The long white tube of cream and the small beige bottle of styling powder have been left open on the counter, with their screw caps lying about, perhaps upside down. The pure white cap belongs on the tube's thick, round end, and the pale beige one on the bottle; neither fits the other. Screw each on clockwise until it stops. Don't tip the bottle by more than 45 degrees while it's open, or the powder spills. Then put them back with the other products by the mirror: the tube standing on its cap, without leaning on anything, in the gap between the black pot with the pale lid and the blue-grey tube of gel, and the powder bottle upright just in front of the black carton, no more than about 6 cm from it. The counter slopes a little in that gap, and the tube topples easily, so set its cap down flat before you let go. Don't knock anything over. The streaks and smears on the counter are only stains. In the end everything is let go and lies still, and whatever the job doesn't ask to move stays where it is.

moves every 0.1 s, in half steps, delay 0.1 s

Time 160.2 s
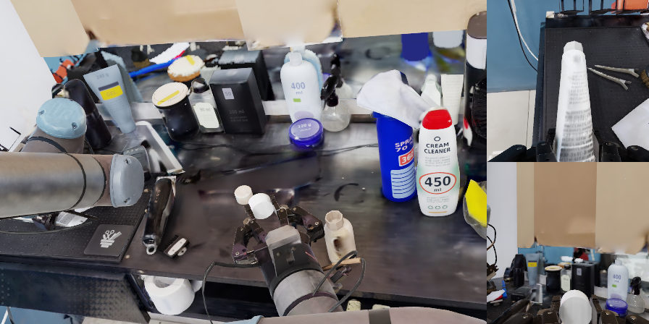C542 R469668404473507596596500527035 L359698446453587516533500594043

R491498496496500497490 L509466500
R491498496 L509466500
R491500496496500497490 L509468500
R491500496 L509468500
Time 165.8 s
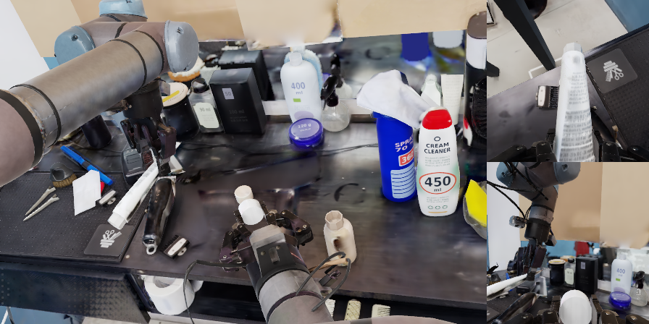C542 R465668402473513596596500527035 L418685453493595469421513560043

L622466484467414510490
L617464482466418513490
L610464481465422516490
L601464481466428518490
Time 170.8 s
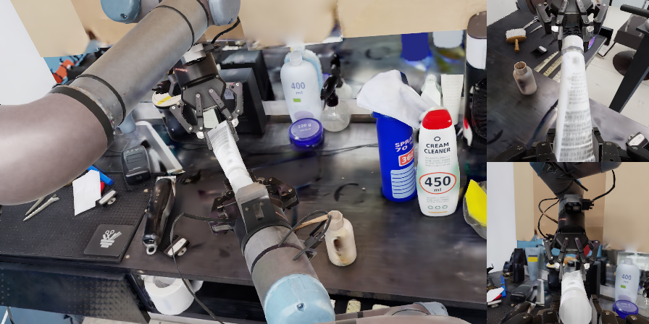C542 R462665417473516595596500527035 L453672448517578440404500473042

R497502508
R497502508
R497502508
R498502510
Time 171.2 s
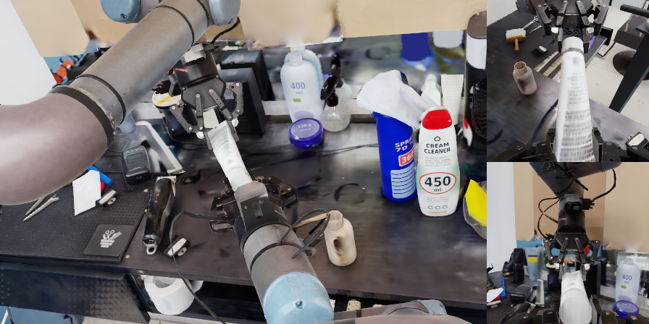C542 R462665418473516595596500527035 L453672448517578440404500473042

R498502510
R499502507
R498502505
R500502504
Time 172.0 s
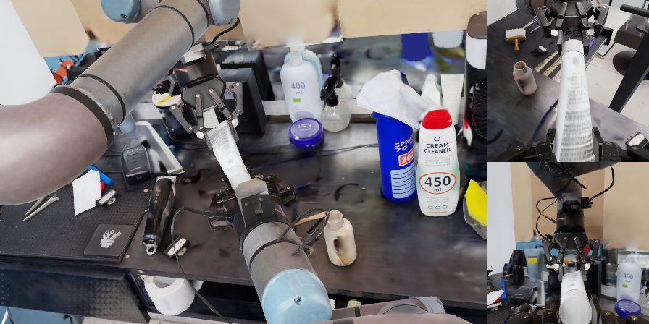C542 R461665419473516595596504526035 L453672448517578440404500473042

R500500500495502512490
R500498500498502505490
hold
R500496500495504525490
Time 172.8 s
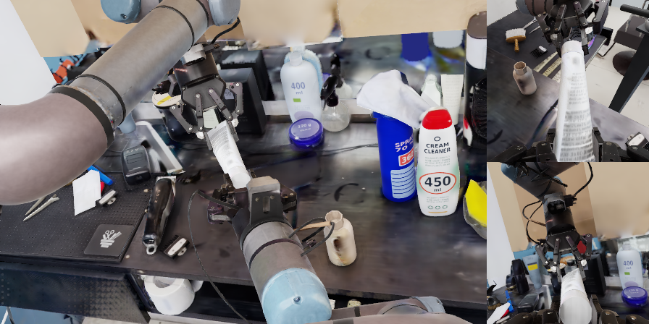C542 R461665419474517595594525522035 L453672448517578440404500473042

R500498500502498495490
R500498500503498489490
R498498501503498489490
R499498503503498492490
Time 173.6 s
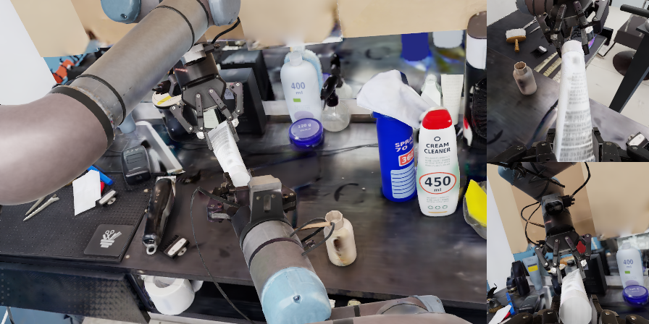C542 R461665420474517595594525522035 L453672448517578440404500473042

R499502503493504522490
R500502500490506532490
R500502500489506540490
R500502500487508545490
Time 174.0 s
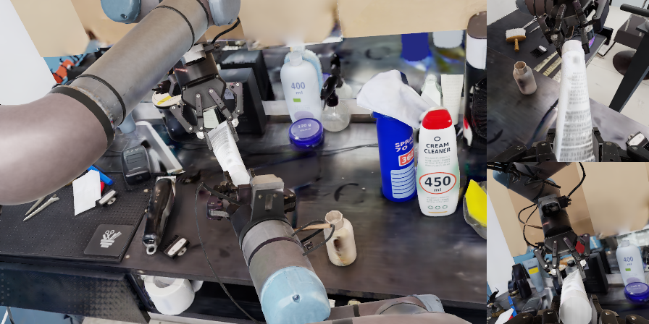C542 R461665420474517595593532520035 L453672448517578440404500473042

R500502500487508545490
R500502500487508548490
R502502499487508548490
R501502497486508550490
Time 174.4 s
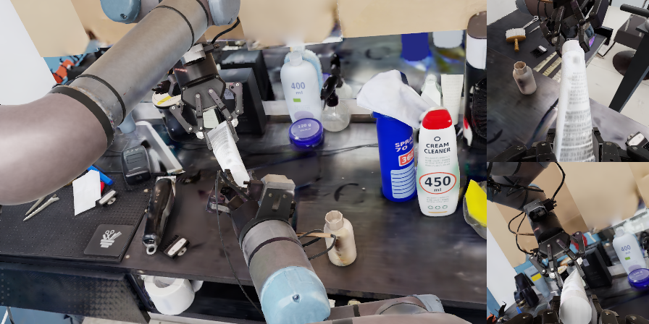C542 R461665420474517595585550515035 L453672448517578440404500473042

R501502497484510556490
R501502497479514576490
R501502497473516595490
R499500498471518605490
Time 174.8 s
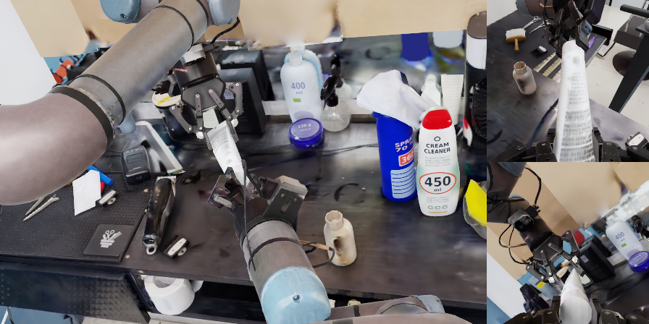C542 R461665420474517595571570507035 L453672448517578440404500473042

R499500498469518609490
R499500498471518601490
R499500498472516594490
R499500498475514585490
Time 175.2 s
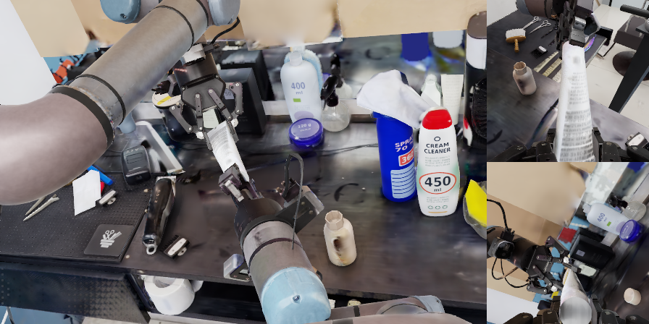C542 R461665420474517595535593493035 L453672448517578439404500473042

R499500498476514580490
R499498498480512574490
R499498498480512569490
R499498498481512567490
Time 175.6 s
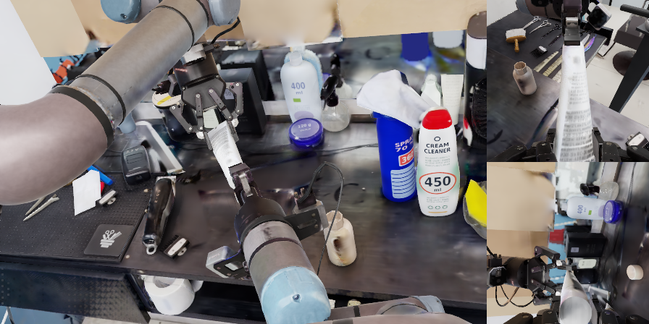C542 R461665420474518595501598482035 L453672448517578440404500473042

R499498498482512566490
R500498500487508549490
R500498500491506534490
R501498497496504518490
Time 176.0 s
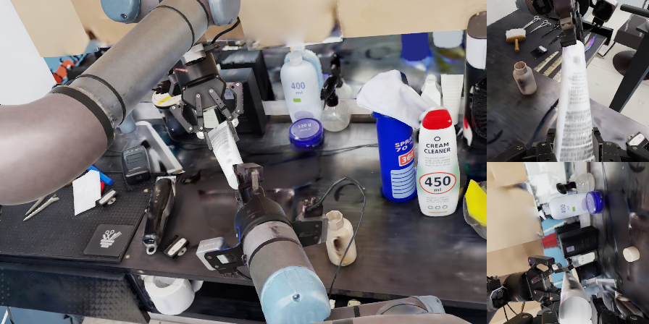C542 R461665420474518595475594476035 L453672448517578440404500473042

R500498496498502510490
R501498493
R503498492
R501498493
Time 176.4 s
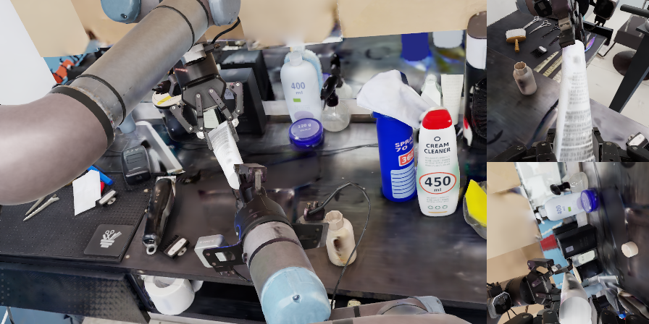C542 R462665419474517595469592475034 L453672448517578440404500473042

R501496493
R500496496
R500496496 L497502504
R501496497 L497502504
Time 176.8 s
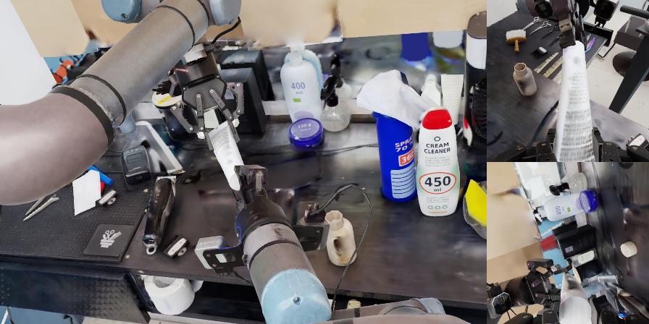C542 R462665419474518595469592475034 L453672447517578439404500473042

R501496497 L497502504
R499496498 L497502504
R499496498 L497502504
R499496498 L496502505
R499496498 L496502505
R499494498 L496502505
R499496498 L497502504
R499496498 L497502504
R499496498 L497502504
R499496498500500500540 L496502505
R499496498500500500540 L496502505
R499496498500500500540 L496502505
R499496498500500500540 L497502504
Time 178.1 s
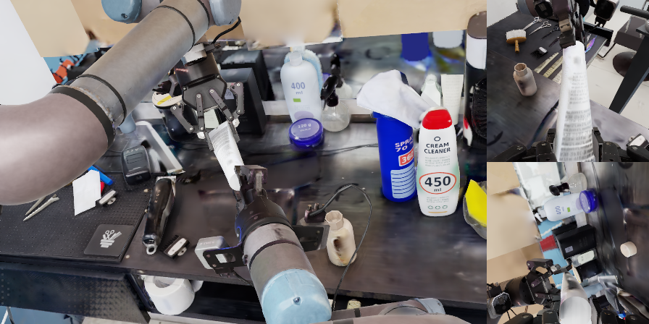C542 R462665419474518595469592474039 L453672448517578439404500473042

R501496497500500500540
R499498498500498500530
R499498498500498500516
R500498500500500500513
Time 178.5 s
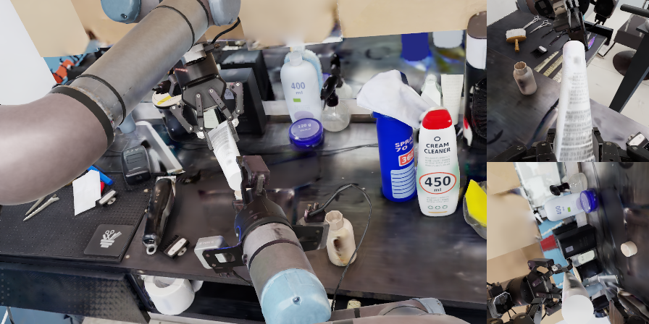C542 R462665419474518595469592474078 L453672448517578440404500473042

R502500499500500500505
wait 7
R503494492
R504488482
R508482471
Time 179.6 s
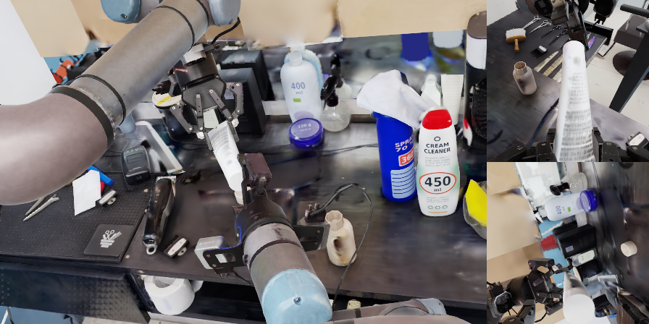C542 R462665418474518595469592474087 L453672448517578440404500473042

R509476466
R509474461
R510472459
R510472459
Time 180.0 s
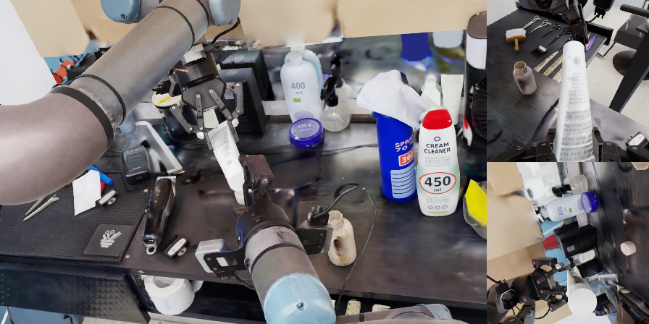C542 R463662415474518595469592474087 L453672448517578440404500473042

R510472459
R507480469
R505486479
R502492487
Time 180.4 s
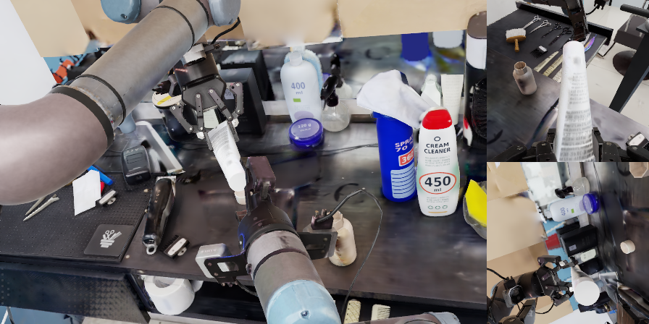C542 R464659410474518595469592474087 L453672448517578440404500473042

R502496495
R501496497
hold
hold
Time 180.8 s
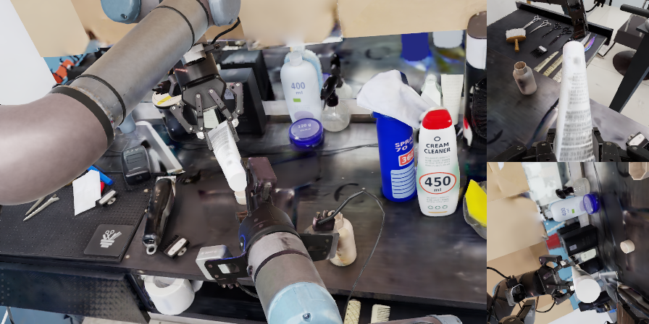C542 R465659409474518595469592474087 L453672448517578440404500473042

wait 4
L497500504
L492504515507502496490
L484510533514504493490
L471518556526508489490
L458522579536510483490
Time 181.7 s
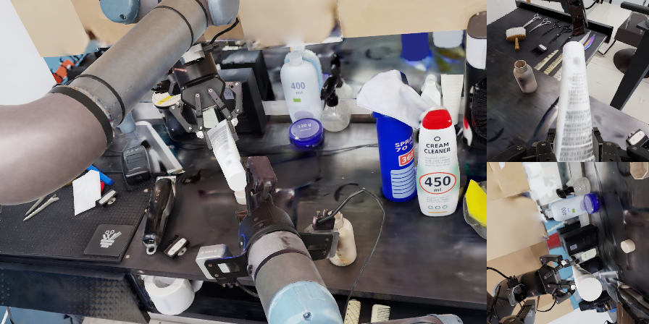C542 R465658409474517595469592474087 L452673449517579441404502474042

L444522601549514481490
L432522621559516478490
L418518637568518478490
L405510651575520479490
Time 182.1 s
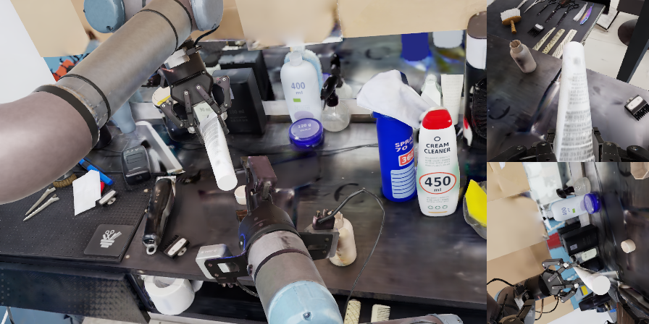C542 R465658409474517595469592475087 L447676460521587455403513480042

L394500659581522482490
L380486664586522487490
L370472662588522490490
L360458656590522496490
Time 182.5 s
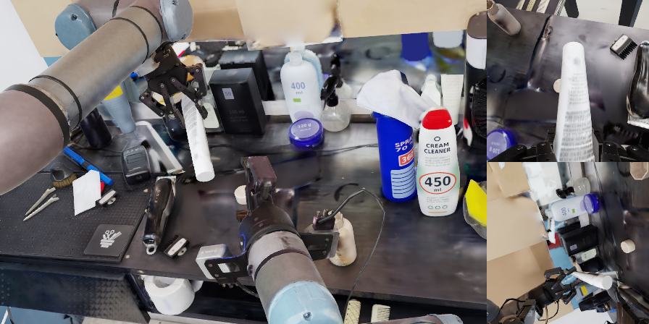C542 R465658409474518595469592474087 L435677479526595483403526495042

L354444648590520500490
L349432635589518506490
L348422620584516510490
L351416603579512513490
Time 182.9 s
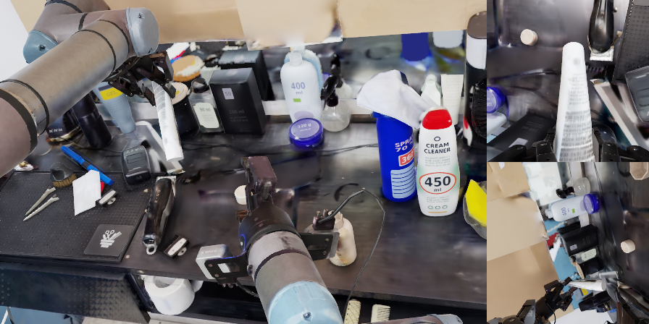C542 R465658409474518595469592474087 L418671497527595517404525513042

L357414586573510514490
L369416568565506516490
L386424553555504514490
L407434537545502513490
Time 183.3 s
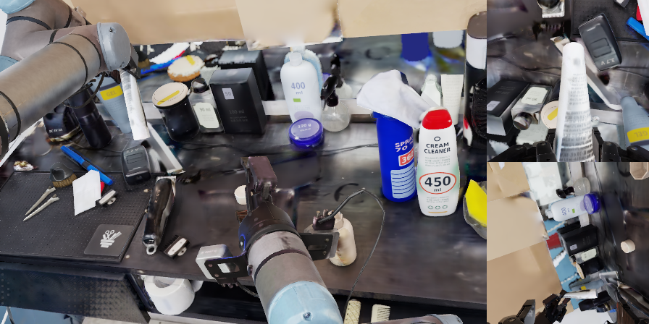C542 R465658409474517595469592474087 L401662508524587544404514524042

L432450524532502510490
L456466514522502507490
L472480508513500504490
L486490503506500503490
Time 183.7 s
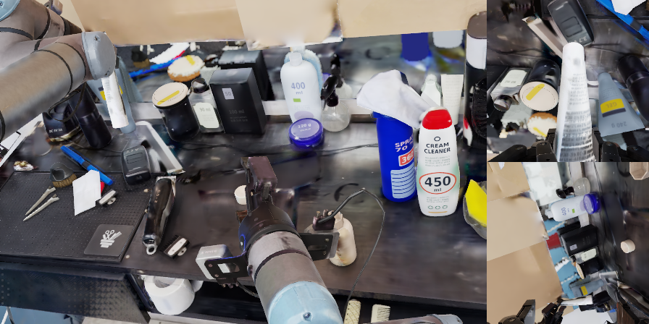C542 R465658409474518595469592474087 L392655512520580556404506526042

L492494502
L496496500
L498498501
hold
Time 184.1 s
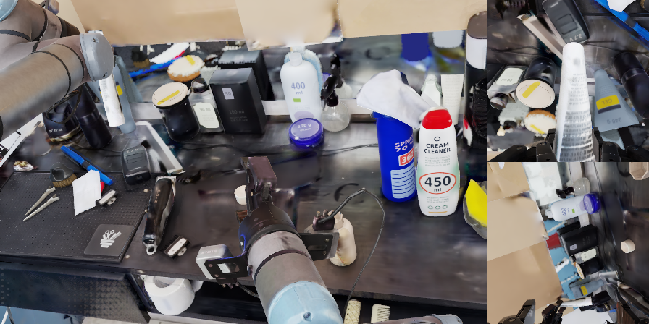C542 R465658409474518595469592474087 L391655512519579558404505526042

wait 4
R503506496502498490500 L500494496497500499490
R508510494501498481500 L498490492496500500490
R516518487502496465500 L499496498499500498490
R523524484503496453500 L501504506504500498490
R522518486504496460500 L502508508
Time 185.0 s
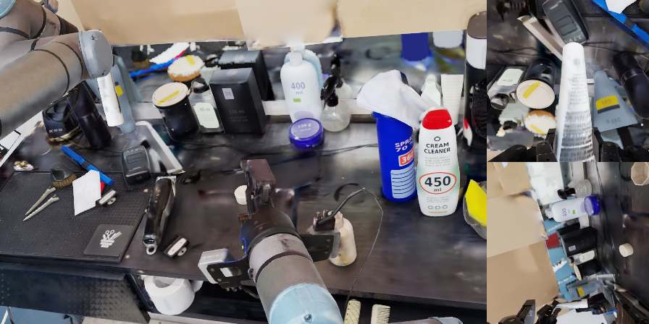C542 R465660408474519595476594475087 L391654512519580557404505526042

R526520484505494454500 L500516513508500498490
R527522483504494451500 L501528515510500497490
R522518486504494460500 L500526513508500498490
R524520485504494455500 L501528515510500497490
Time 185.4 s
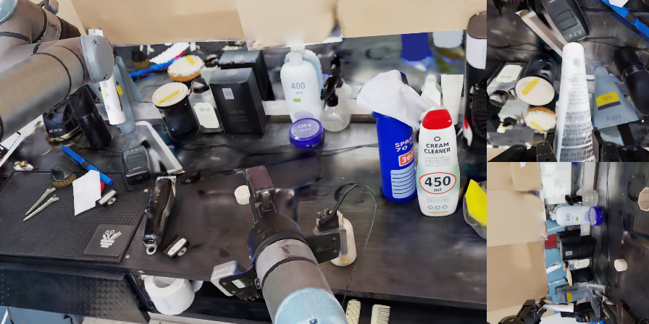C542 R468663406476522594494597476087 L391654513520578560404504526042

R526522484504492451500 L502530517510500497490
R522518486503494458500 L501526515508500498490
R524522485503492453500 L502528517510500497490
R525524483502492452500 L502530517510500497490
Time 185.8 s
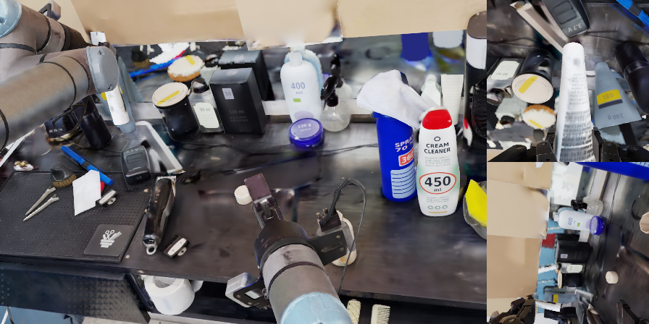C542 R470665404477525594513596477087 L392657515521575563404504527042

R522518486502494461500 L501526515508500498490
R524520485502492456500 L502528517510500497490
R525522483502490452500 L502530517510500497490
R522518486501492459500 L501526515508500498490
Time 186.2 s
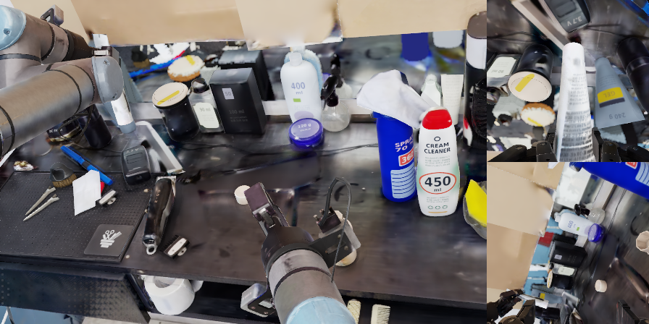C542 R473668403479529594531593479087 L392659517522572566404504527042

R524522485501490454500 L501528515510500497490
R527522483500490453500 L502530517510500497490
R522518486500492462500 L501526515508500498490
R526520484500490457500 L502528517510500497490
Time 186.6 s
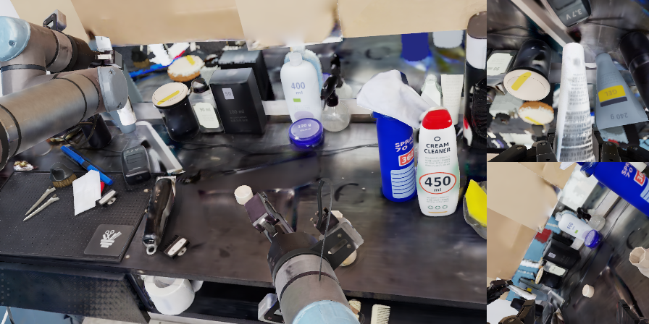C542 R476671401481532593549585481087 L392662519522568569404504527042

R525522483500488453500 L502530517510500497490
R522518486499490460500 L501526515508500498490
R524522485499488455500 L501528515510500497490
R526524484500486453500 L502528517510500497490
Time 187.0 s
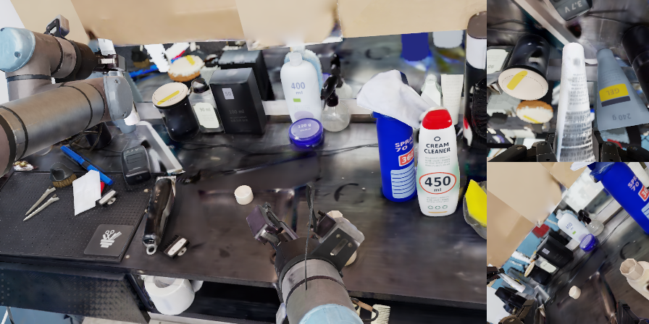C542 R478674399483535592564575483087 L393664521523565572404503528042

R522520486500488462500 L500526513510500497490
R525524487500486457500 L501528515510500497490
R527526486499486455500 L502530517510500497490
R524522490499488460500 L501528515508500498490
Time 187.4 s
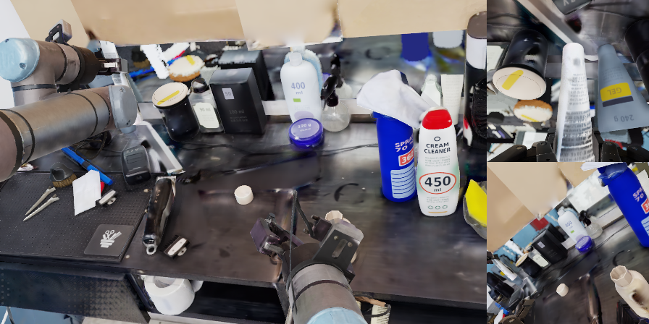C542 R481677397485538591577562487087 L393666523524561575404503528042

R527526491498486458500 L502530517508500498490
R528528490498486458500 L502532517508500498490
R528528492499486460500 L502528517508500498490
R529530491499486460500 L502530517508500498490
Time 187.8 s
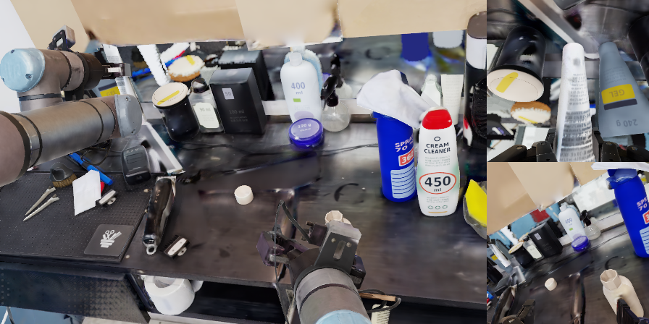C542 R484680396486541590587548491087 L393669525524559577404503528042

R530534493498486461500 L501530515505500497490
R531540495498486461500 L501530515505500497490
R526534498497488468500 L502526512
R527534500499490471500 L501524511
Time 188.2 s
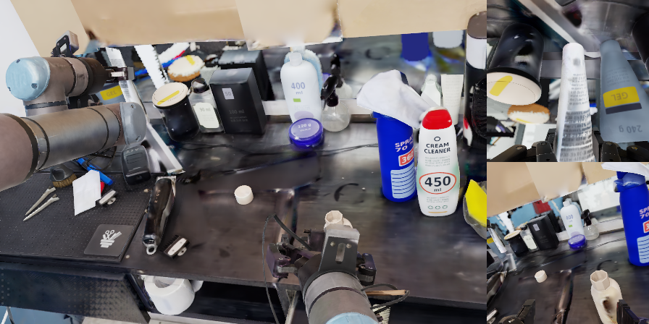C542 R487683395488544589594533497087 L394672527525556579404503528042

R526536502497490472500 L503522510
R527538504498490474500 L502522508
R527538504498490474500 L502524508
R525534505499490476500 L502522508
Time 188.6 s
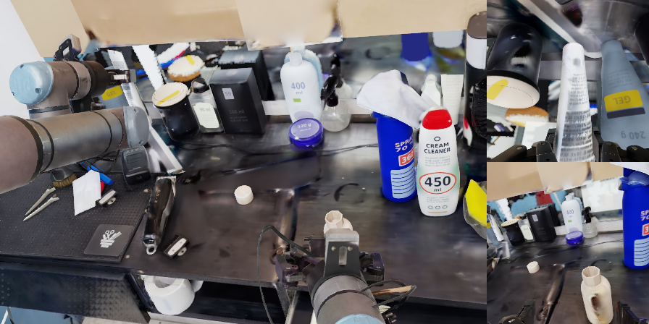C542 R490688395489546588598521501087 L394674528525555580404503528042

R523532506498492479500 L502520508
R523530506499492480500 L501518506
R522528507499492480500 L501518506
R521526505498492483500 L503516505
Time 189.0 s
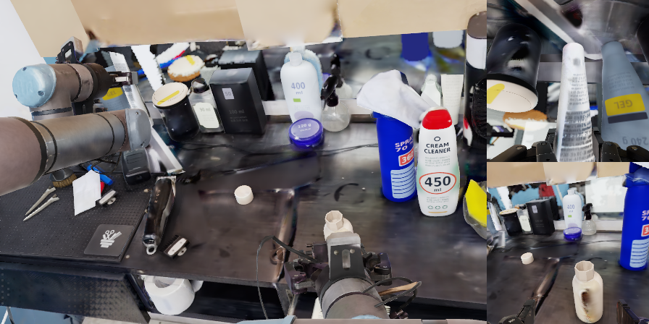C542 R493691395490548587599512504087 L394676529525555580404503528042

R519524506499494485500 L503516505
R516522505498494488500 L503516505
R514522506498494488500 L502514504
R513520504499496489500 L502514504
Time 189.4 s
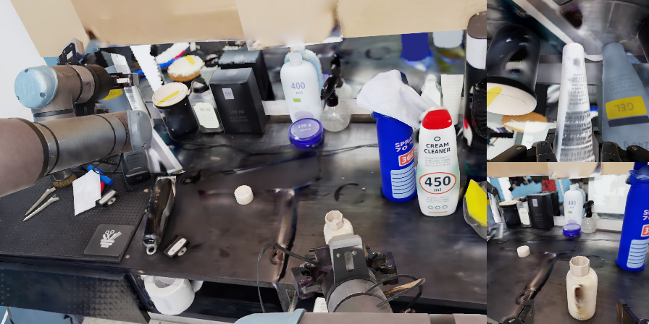C542 R495694396491549587600506507087 L394678529525555580404503528042

R512518505499496489500 L502512504
R511516503500496491500 L502512504
R509512504501498493500 L504510503
R508508503 L503512501
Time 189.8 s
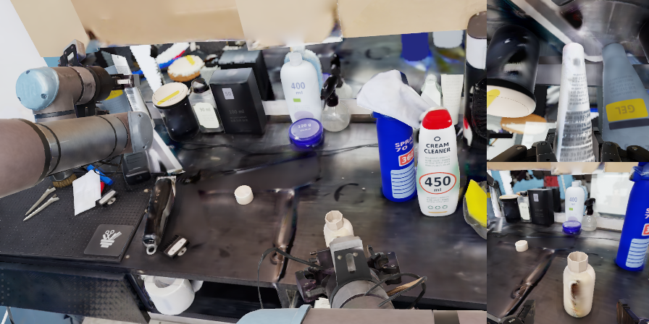C542 R496696396492550586600502509087 L394679530525555580404503528042

R505504502 L503512501
R504502500 L503514501
L503516501
L503516501
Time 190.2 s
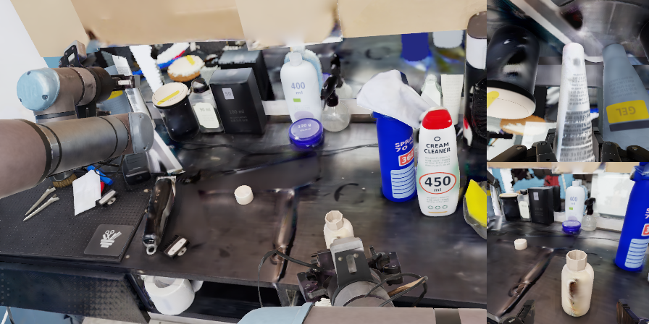C542 R497697397492549587600500509087 L394679530525555580404503528042

L503514501
L502514499
L502514499
L502514499
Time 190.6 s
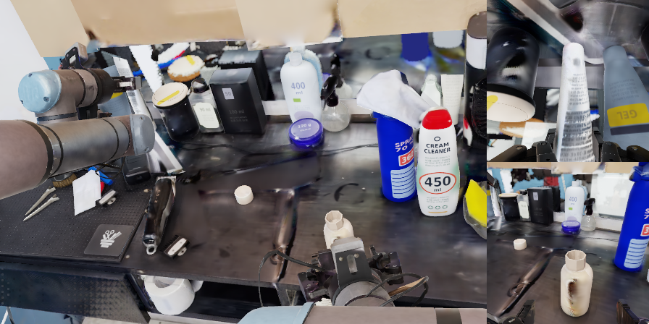C542 R497697397492549587600500509087 L394680530525555580404503528042

L502514499
L500514500
L500514500
L500514500
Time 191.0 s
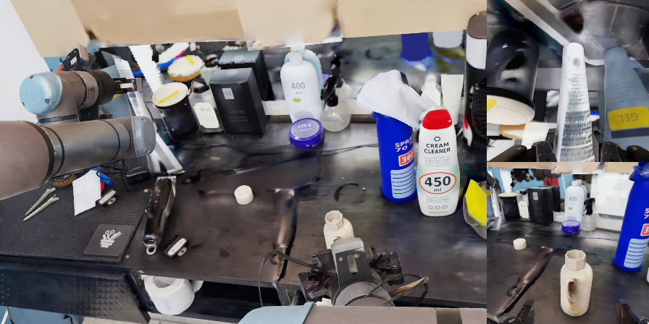C542 R497697397492549587600500509087 L394681530525555580404503528042

L499512498
L500510500
L499508498
L499506498
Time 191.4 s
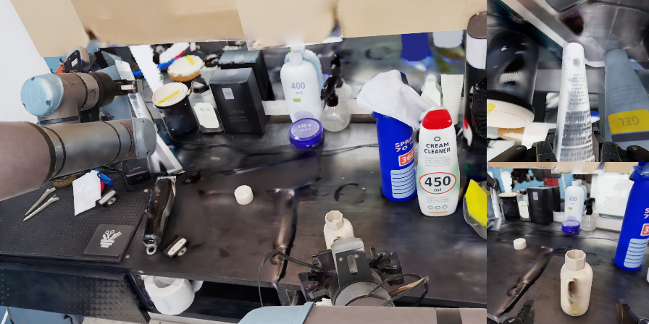C542 R497697397492549587600500509087 L394682530525555580404503528042

L501506497
L501506497
L500504500
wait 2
L500502500
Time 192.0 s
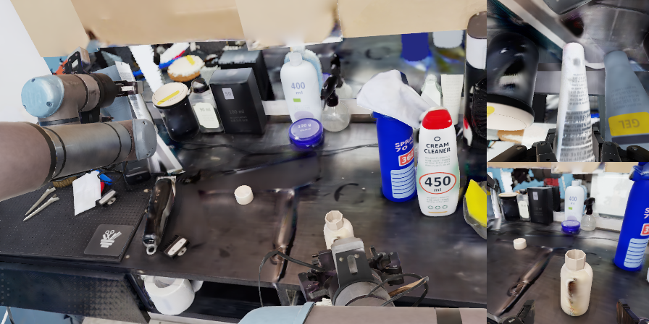C542 R497697397492549587600500509087 L394683530525555580404503528042

L500504500
L500506500
L500508500
L500508500
L500508500
L500508500
L499508498
L499508498
L499506498
L499506498
L499506498
L499506498
L499506498
L499506498
L499506498
L499506498
L499506498
L499504498
L499502498
L499502498500500500514
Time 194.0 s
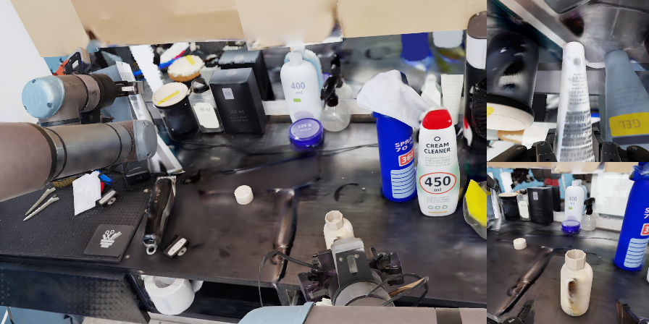C542 R497697397492549587600500509087 L394683530525555580404503528042

L499502498500500500512
L499502498500500500512
L499502498500500500512
L499502498498500501512
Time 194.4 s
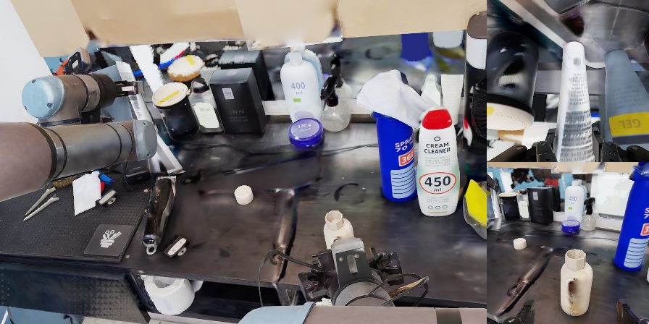C542 R497697397492549587600500509087 L394683530525555580404503528048

hold
hold
hold
hold
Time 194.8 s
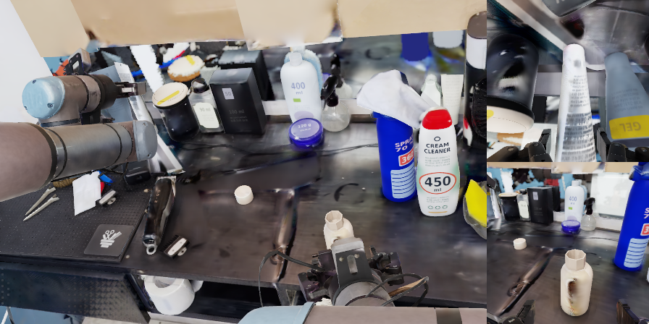C542 R497697397492549587600500509087 L394684530525555579404503528054

L500496500
L500496500
hold
hold
